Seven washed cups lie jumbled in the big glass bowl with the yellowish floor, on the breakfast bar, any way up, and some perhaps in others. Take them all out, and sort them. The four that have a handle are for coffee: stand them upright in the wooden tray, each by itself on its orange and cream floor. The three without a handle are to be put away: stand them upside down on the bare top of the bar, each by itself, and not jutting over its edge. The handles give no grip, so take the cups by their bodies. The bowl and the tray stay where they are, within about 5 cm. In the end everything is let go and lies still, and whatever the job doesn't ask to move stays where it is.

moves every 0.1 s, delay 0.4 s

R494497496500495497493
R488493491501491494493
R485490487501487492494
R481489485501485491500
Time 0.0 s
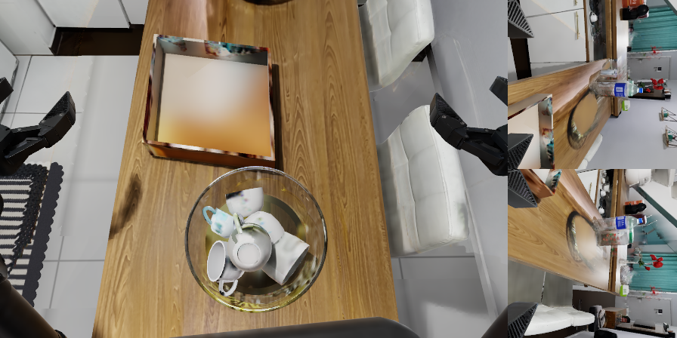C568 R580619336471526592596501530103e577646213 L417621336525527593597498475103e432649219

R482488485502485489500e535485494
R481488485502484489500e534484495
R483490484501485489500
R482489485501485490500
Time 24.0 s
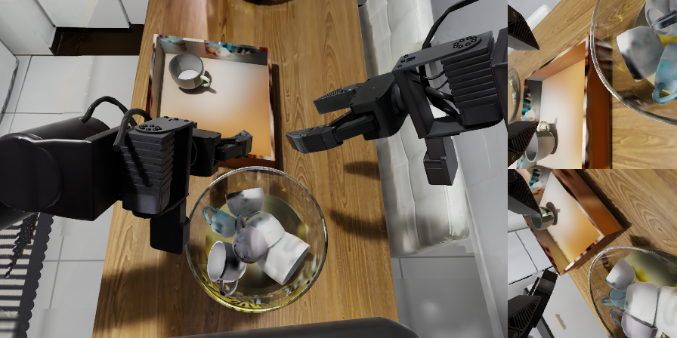C568 R516628319431570519447469421093e617581258 L486641320525577558404511527083e394608259

L505505463497510499500
L503504476498506499500
L502505475497507500500
L503506468497509500500
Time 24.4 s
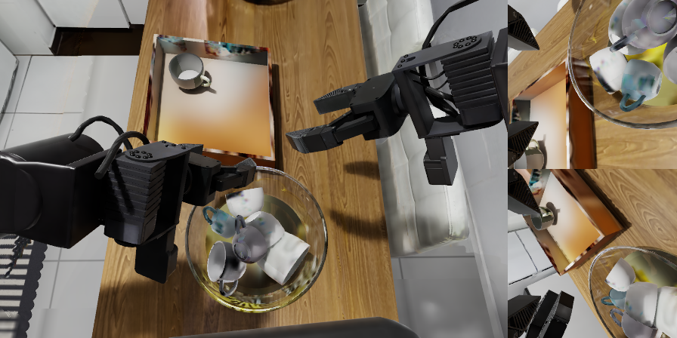C568 R516628319431570519447469421093e617581258 L489641308534579552409513539083e391607255

L503507464497510499500
L501505475497506499500
L500505476497506500500
L502506472498507500500
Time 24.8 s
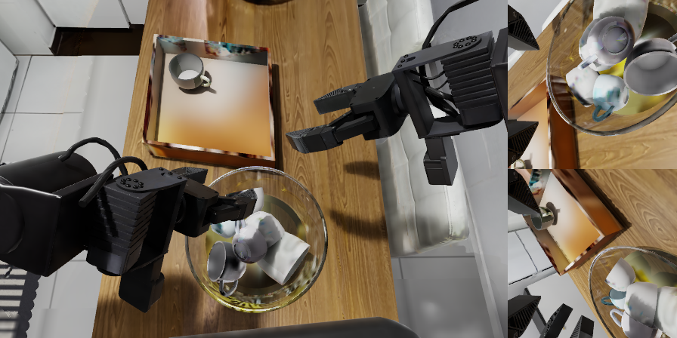C568 R516628319431570519447469421093e617581258 L490643297540580545414516548083e388606252

L501506472498507500500
L501506477497506499500
L500504486498503500500
L499503489499502500500
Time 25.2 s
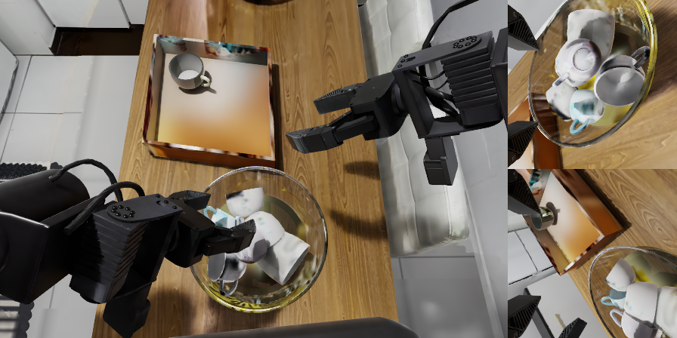C568 R516628319431570519447469421093e617581258 L491645286544581538419518556083e385605249

L501503487499503500500
L500503488499503500500
L500502490499503500500
L500502491
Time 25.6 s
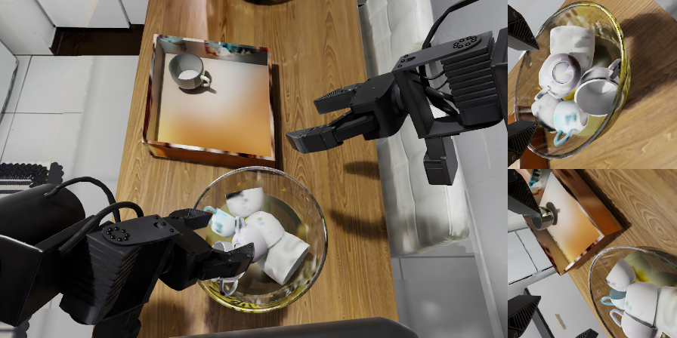C568 R516628319431570519447469421093e617581258 L491647279547582533423520560083e383604246

L500502491499502500500e500505495
L500502491499502500500e500505495
L501502492499502499500
L501501495
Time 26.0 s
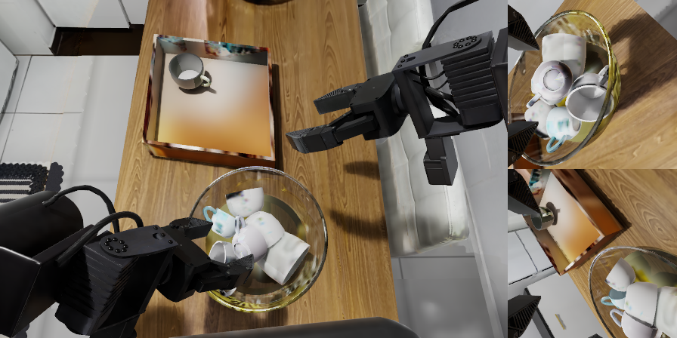C568 R516628319431570519447469421093e617581258 L491647275548582531425520563083e383605245

L500500498
L500500498
hold
hold
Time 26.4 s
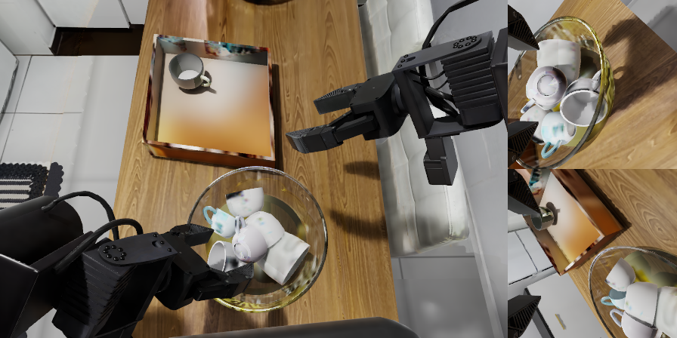C568 R516628319431570519447469421093e617581258 L491648273549582529427521565083e383606244

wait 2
L504509502500501501500
L509517504501502501500
L512519504
L511517502
L509514502
L507510500
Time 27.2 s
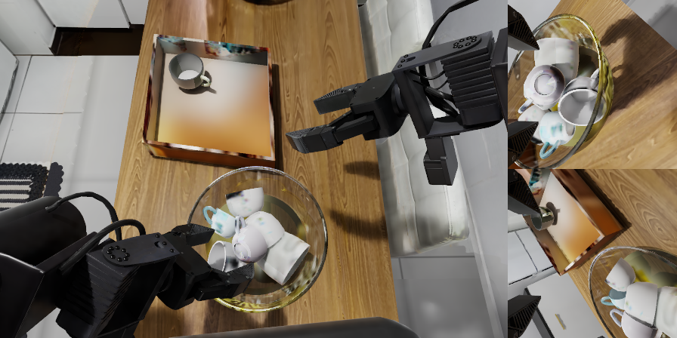C568 R516628319431570519447469421093e617581258 L492651274548582530427519566083e384608244

L506508500
L505508501
L505507501
L505507501
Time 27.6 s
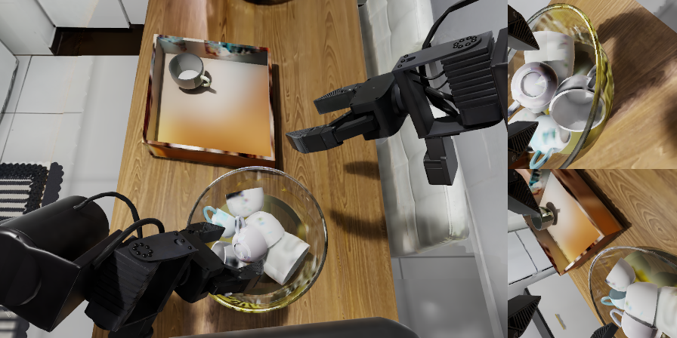C568 R516628319431570519447469421093e617581258 L496657276549582530427519566083e387612246

L504505500
L503505499
L504505500
L503504500
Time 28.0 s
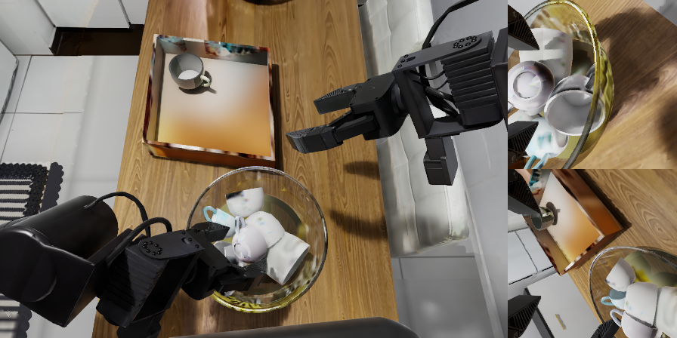C568 R516628319431570519447469421093e617581258 L497659277549582530427519566083e389614246

L502502499
L501501499500500500460
L501501499500500500460
L501500499500500500460
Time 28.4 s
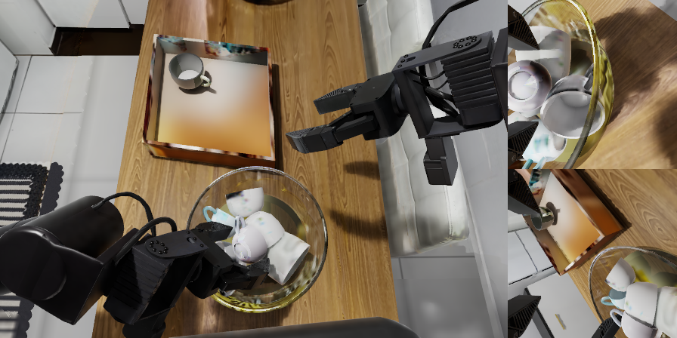C568 R516628319431570519447469421093e617581258 L498661277549582529427519566083e390615246

L501500499500500500460
L501500499500500500460
L501500499500500500460
hold
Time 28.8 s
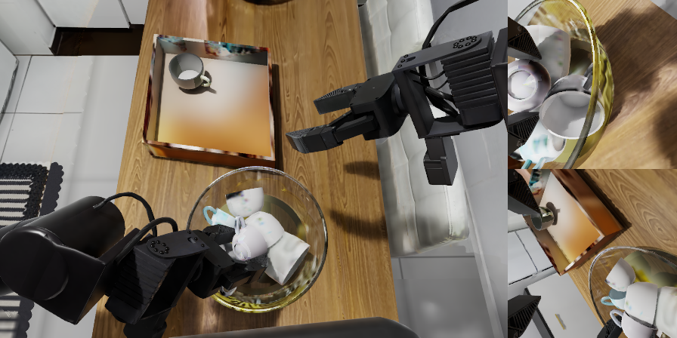C568 R516628319431570519447469421093e617581258 L498661277548582530427519566064e390616246

hold
hold
hold
R498496496494500502488 L500489499
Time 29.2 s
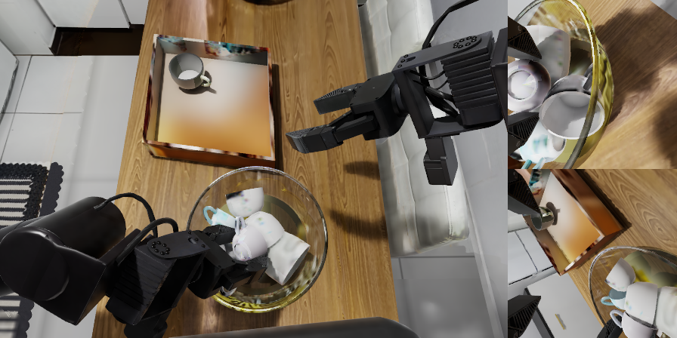C568 R516628319431570519447469421093e617581259 L498661277548582530427519566064e390615247

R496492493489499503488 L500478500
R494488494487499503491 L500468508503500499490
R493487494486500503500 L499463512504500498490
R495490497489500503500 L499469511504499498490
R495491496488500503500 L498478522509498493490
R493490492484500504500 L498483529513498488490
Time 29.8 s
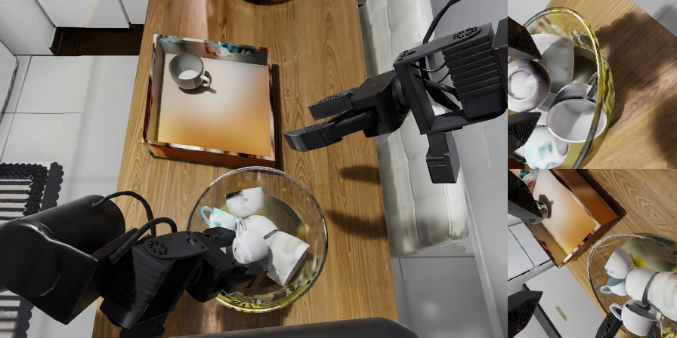C568 R514625316428569508449456426082e614580261 L499654276549582528428520566064e390614248

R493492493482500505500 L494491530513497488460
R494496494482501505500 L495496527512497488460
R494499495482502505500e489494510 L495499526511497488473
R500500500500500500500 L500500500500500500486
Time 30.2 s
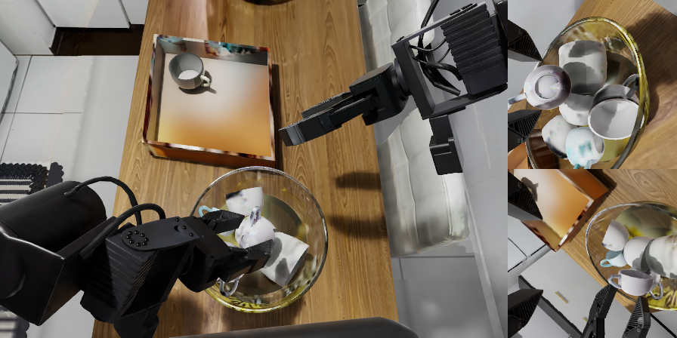C568 R511621312424565494453439437081e610579267 L500643283559572538430521568040e387610246

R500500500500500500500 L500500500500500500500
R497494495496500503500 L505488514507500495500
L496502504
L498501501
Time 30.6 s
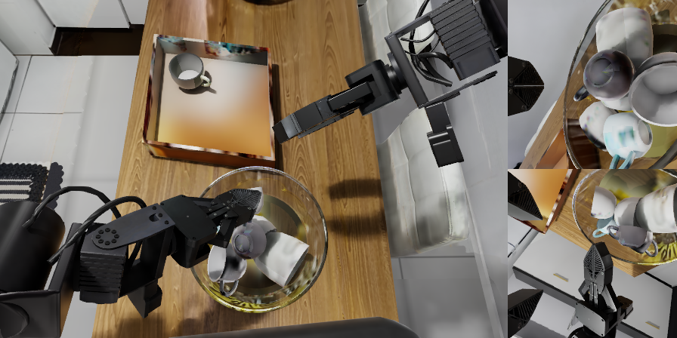C568 R509621311421559484456426449081e606578270 L500643290565561546431523568000e381609235

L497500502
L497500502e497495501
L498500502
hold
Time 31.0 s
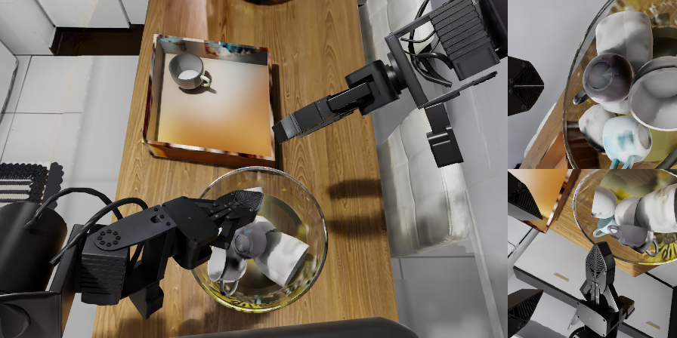C568 R508619310419556482458424451081e606578270 L502640293568555548432522570000e381610235

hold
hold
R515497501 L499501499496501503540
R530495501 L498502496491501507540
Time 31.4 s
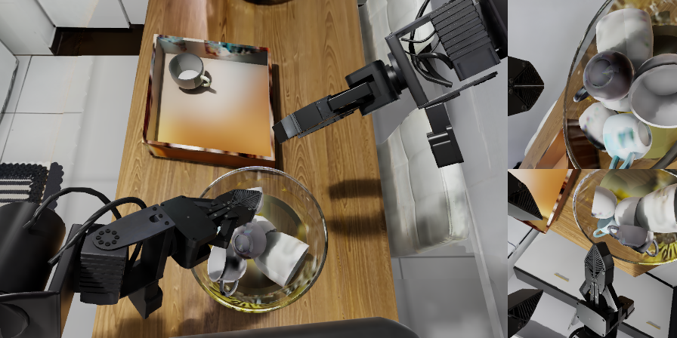C568 R508619310419556482458423451081e607577269 L501640293568555549432522570000e381609236

R522495503 L500497502496500504540
R520495503 L501496502495501505540
R525495502e509489492 L499503495489501508540
R522494504e509486492 L501497502494500506533
R510496502 L500499500492501507519
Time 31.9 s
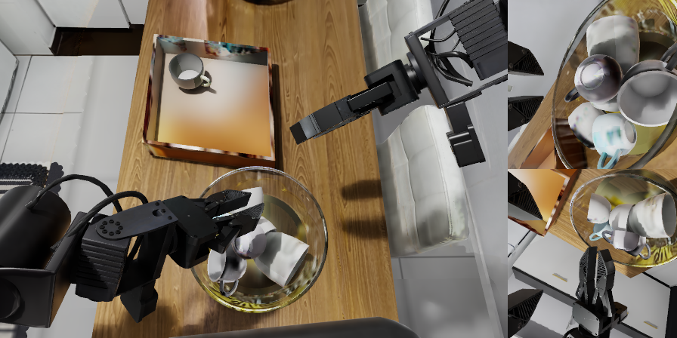C568 R516618310419556482458424451081e609576267 L500641292564563544431522569037e384609241

R502498500 L499502495487501510508
L499501498487501511500
L500501497487502511500
Re500488499 L499501497487501511500
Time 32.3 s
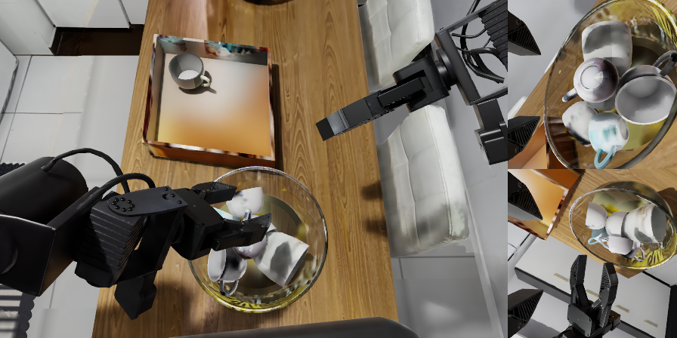C568 R523617310419556482458423452081e612574265 L499643289556576533429525566078e389608251

Re501486499 L498501497486501511500
L498502496486501511500
L498503497487501511500
L498503496487501512500
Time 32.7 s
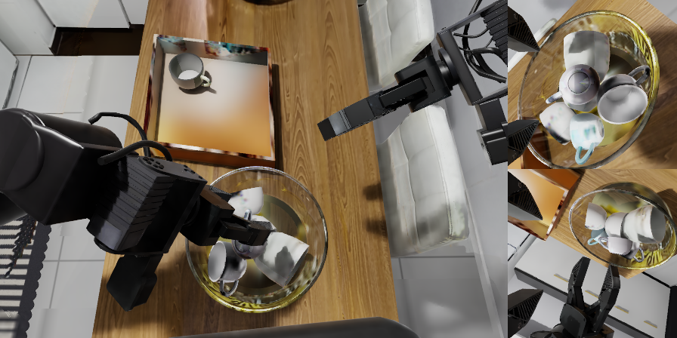C568 R523617310419555482458423452081e612573264 L498644286543589515425526561080e397604263

L498503496486501512500
Re500488499 L499502498492500507500e510477515
Re500488499 L499502498493500507500e509474513
L494501498490501510500
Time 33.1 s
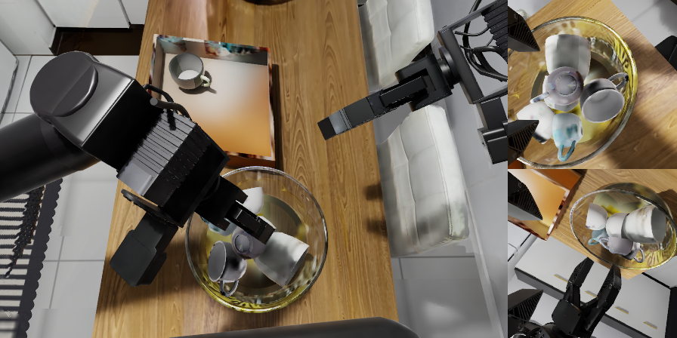C568 R524617310419556482458424451081e613570264 L496645284527596494422525557080e405598272

L496502498490501509500
L498503498492500508500
L499502499496500505500e509483508
Le503484505
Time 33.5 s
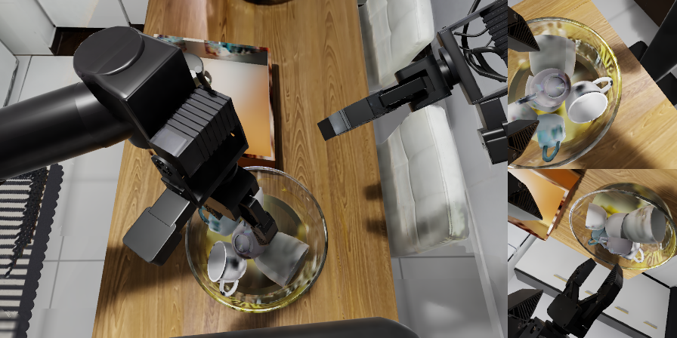C568 R523617310419556482458424451081e613568264 L495646281515597479419524554080e411591278

L498499503
hold
hold
hold
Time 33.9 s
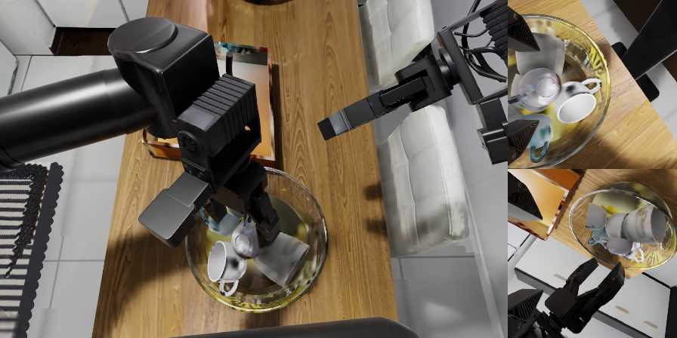C568 R523617310419556482458424451081e613568264 L495647281508596472418523553080e416588281

L500510498
L501520495500500499500
L502523491
L501520491e500503499
L501516493e501499500
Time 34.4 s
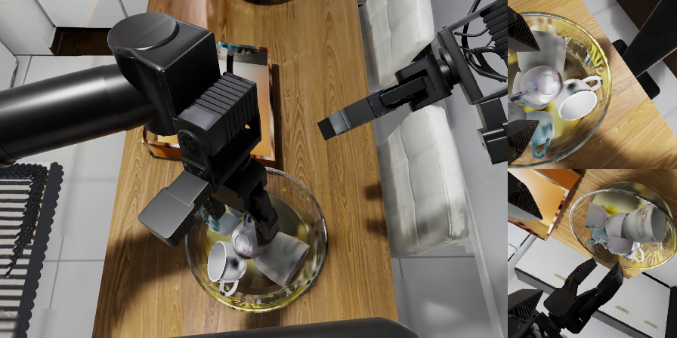C568 R523617310419556482458423451081e613568264 L495648281508596473418522553080e416587281

L499510498
L500508497
L501508496
L501508496
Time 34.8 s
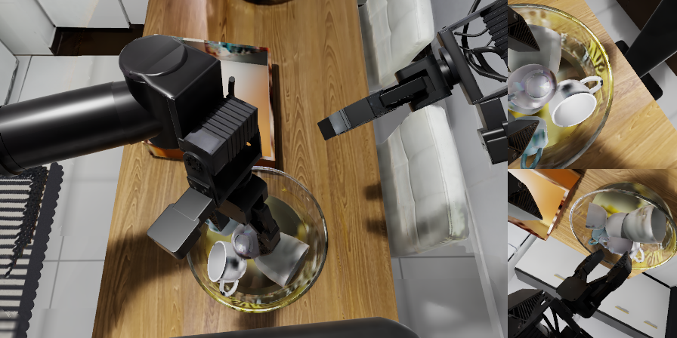C568 R523617310419556482458423451081e613568264 L495656278509596473418523553080e416590281

L501508496
L500506496
L500506497
L501506497
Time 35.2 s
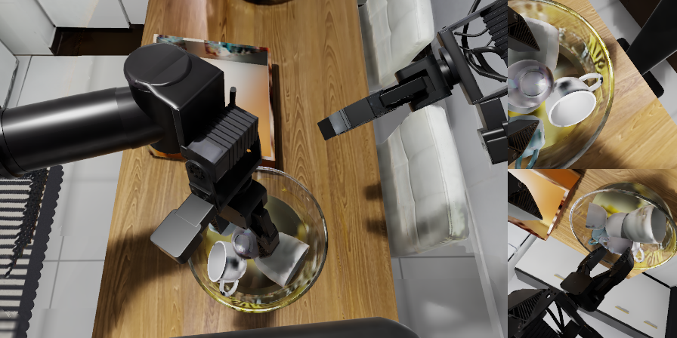C568 R523617310419556482458423451081e613568264 L496659278509596473418523553080e416591281

L501504497
L500502498
L500501499499500500460
L500501499499500500460
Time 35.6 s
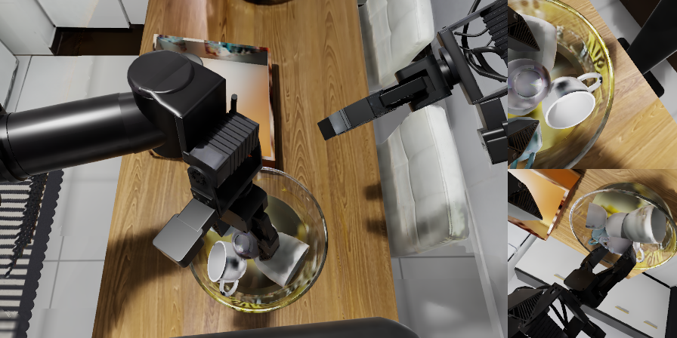C568 R523617310419556482458423451081e613568264 L496661277509596473418523553080e416592280

L500501499499500500460
L500501499500500500460
L500501499500500500460
L500501499500500500460
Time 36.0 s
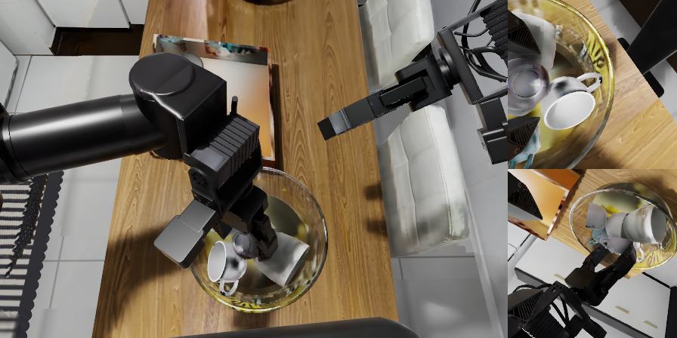C568 R523617310419556482458423451081e613568264 L496661277509596472418523553061e416592280

hold
hold
hold
hold
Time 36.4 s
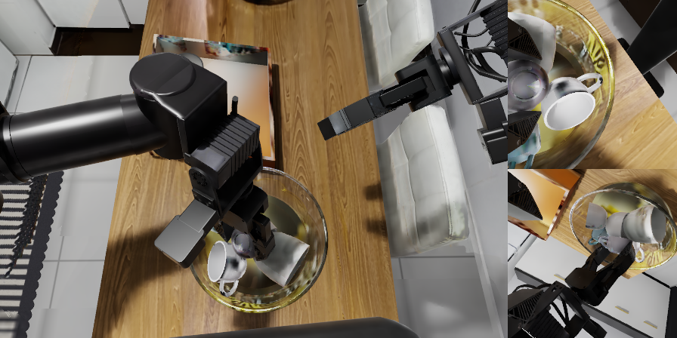C568 R523617310419556482458423451081e612568264 L496662277509596473418523553061e416592280

R501506505496503498460 L500490499
R501511509491506496460 L500479498
R502515512489508495460 L500468503502501499490
R502516513489509495474 L501463507503501498490
R503513510492507495486 L501470507503500498490
R503512509493505495494e489490508 L503479512508501493490
R502511510492506496500e487489509 L504483516512503489490
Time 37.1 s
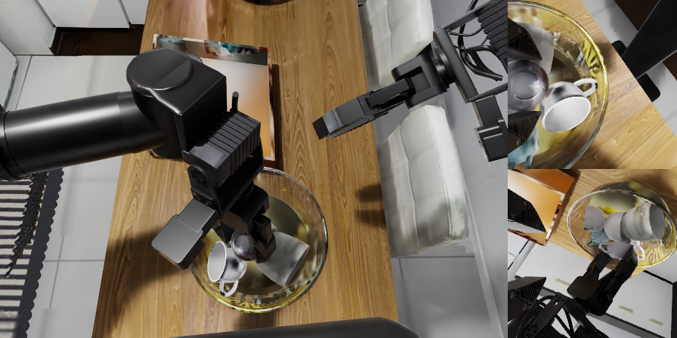C568 R523620312420557482452420463043e610567266 L496655275509595471419524553061e415589281

R502508507496504497500 L505486517513504487490
R503505503 L505491515513503486490
R501501501 L505493514513503486490
L505494514512503487490
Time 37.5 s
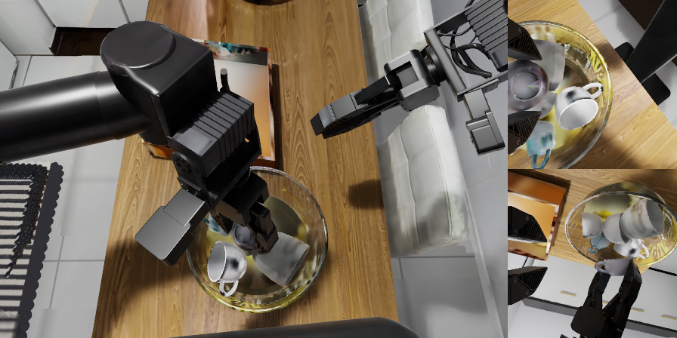C568 R524624316421558482445419478030e606566270 L498645280518597481422526558061e411585280

L505494514512504487490
Re497491500 L505494514512504487490
Re497489500 L504493514512503487490
L504493513512503486490
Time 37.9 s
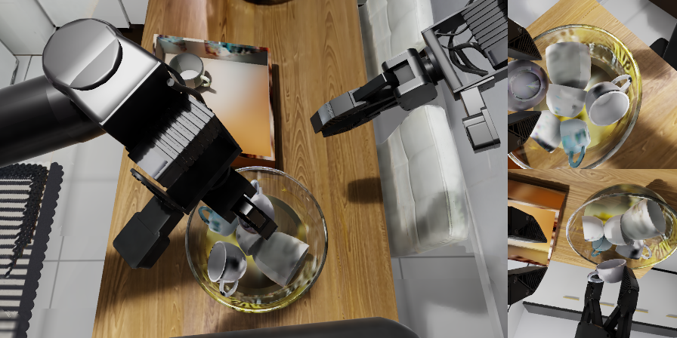C568 R524625316421559482444420479030e605564271 L500643286536593497431529567061e404589275

L504494513512503486490
L504495512512503487490
L504495512512503487490
L504495512511504487490
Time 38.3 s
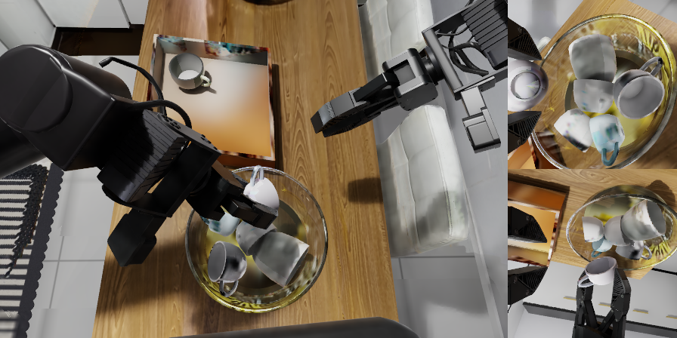C568 R525625317422560483444420479030e604563271 L503640293554583511442528576061e398596268

Re497491500 L504495511511503487490
Re497490500 L504495512512503487490
L503497510512504487490
L503497510511503487490
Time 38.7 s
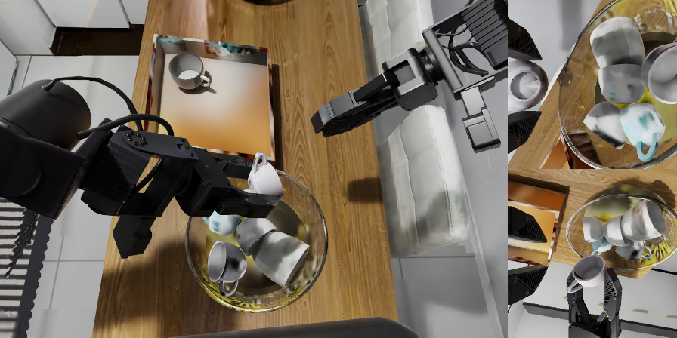C568 R525626317421559483444420479030e604562271 L506638299570568521452524585061e392605258

L503499509511503488490
L503499510511503488490
L503500510510504488490
L502501510509503489490
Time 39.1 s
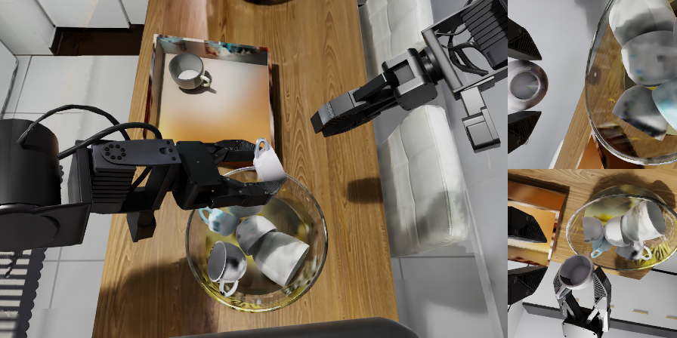C568 R524625317422560483444420479030e604560271 L508634305584547528461516591061e387611247

Re497492501 L501503507505501493490
Re496491500 L501502505504502494490
L502497507506502494490
L502499508506501494490
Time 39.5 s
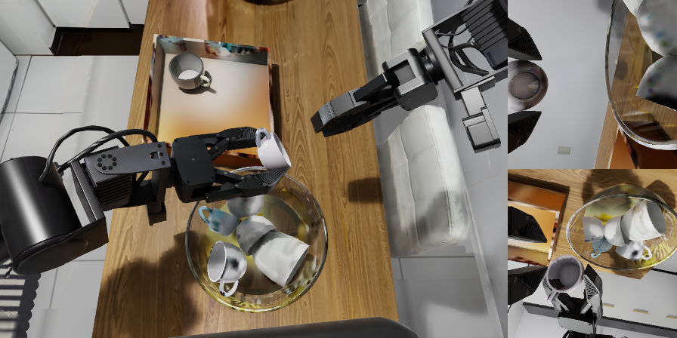C568 R525625317421559483444420479030e604560271 L510632310592526529468507595061e385614239

L503498505505501495490
L502499505504501495490
L502497506505502494490
L501498506504501495490
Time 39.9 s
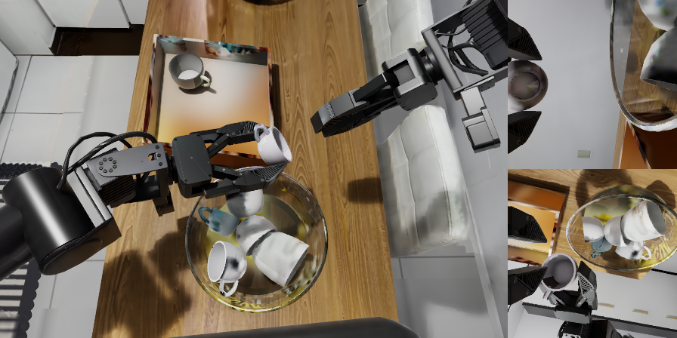C568 R524625317422560483444420479030e603558271 L511632312595516528471502596061e387618236

Re497494501 L501499504502500498490
Re497494501 L501499502
hold
L500498501
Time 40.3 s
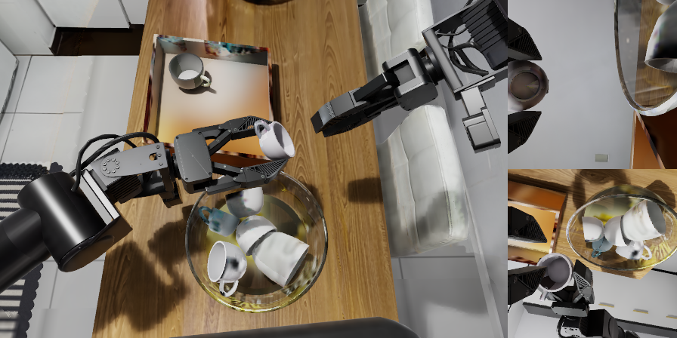C568 R525625317421559483444420479030e603557271 L512631314596507527473498596061e389621235

L500498501
L499498501
hold
hold
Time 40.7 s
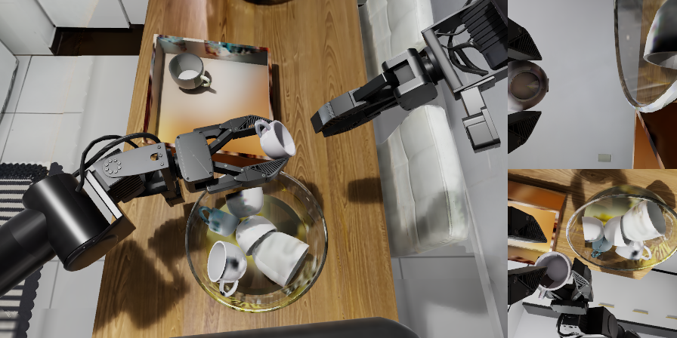C568 R525625317422560483444420479030e603556271 L512631314596507527473498596061e389621235

hold
R491506499501499500500
R483512497502497499500
R481515493
R483513494
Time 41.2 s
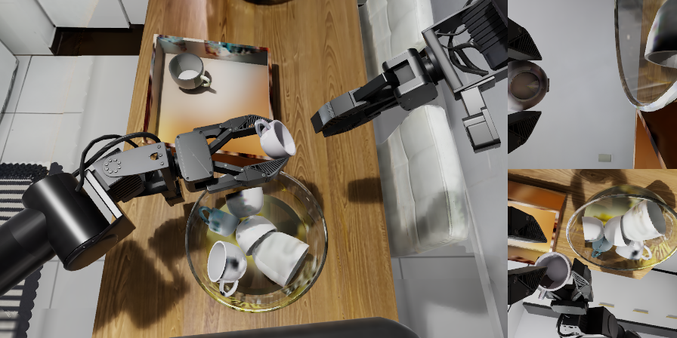C568 R525625317421559483444420479030e602556271 L512631314596507527473498596061e389621236

R487511495
R491509496
R493508496
R494507497
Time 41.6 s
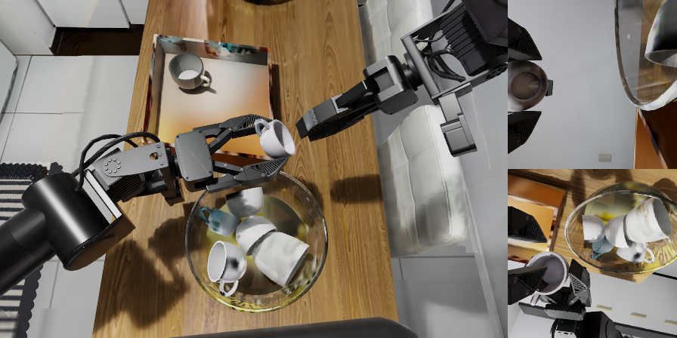C568 R518630316422561482444421476030e601557272 L512631314596507527473497596061e389621236

R494507497
R494506497
R496505497
R496505498
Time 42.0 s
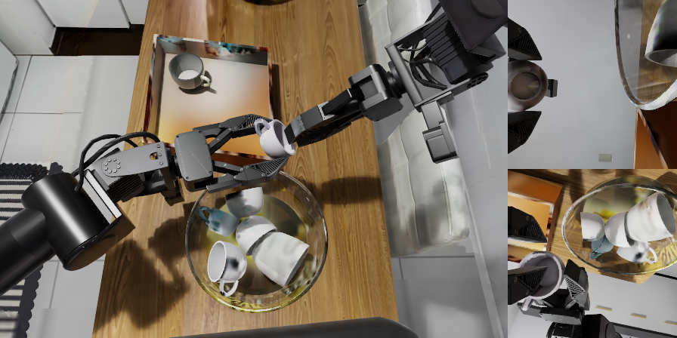C568 R514633315422561482444421476030e600558273 L512631314596507527473497596061e389621235

R496505498
R497504498499500500470
R499502498499500500470
R500502499500500500480
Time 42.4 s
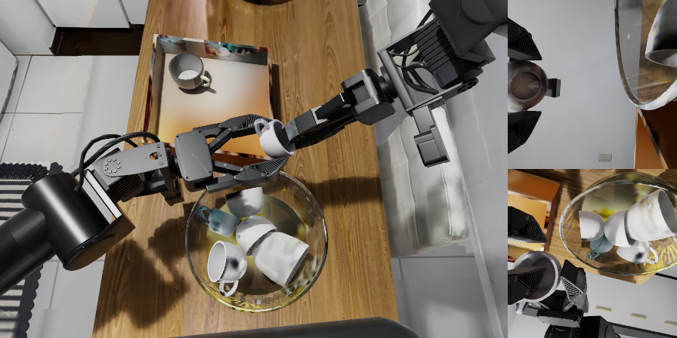C568 R512634315422561482444421476030e599559274 L512631314596507527473497596061e389621235

R501502500500500500489
R501501500500500500489
R501501500500500500489
hold
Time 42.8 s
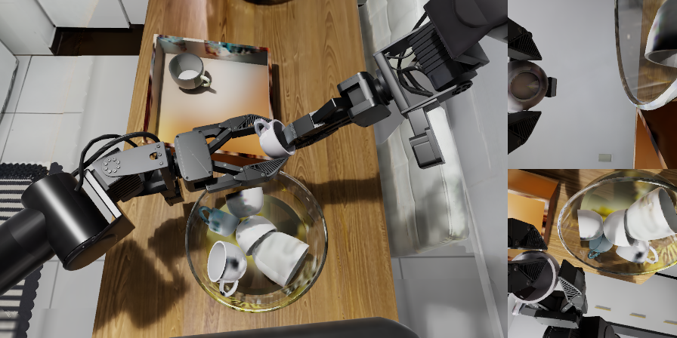C568 R511635314422560481444421476012e599559274 L512631314596507527473498596061e389621235

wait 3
L501500500500500499518
L501500500500500499518
L500500500500500500516
R499498501 L500503500499500501507
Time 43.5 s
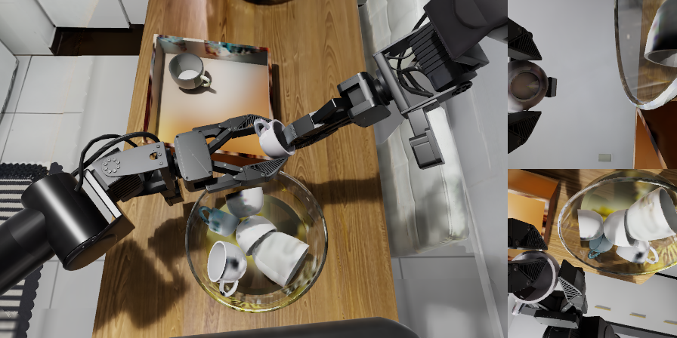C568 R511635314422560481444421476011e599559274 L512631314596507527473497596061e389621235

R499498501
hold
hold
hold
